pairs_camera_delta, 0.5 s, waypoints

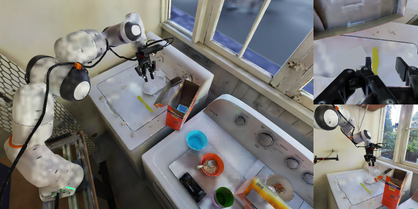R -44 -153 966, 24 88 41, -74 44 -51, 45. Camera 923, 0 -58 -81

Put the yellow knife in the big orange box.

position x=-82 y=+84 z=+162 rotation rx=-8.1 ry=+16.6 rz=-10.2
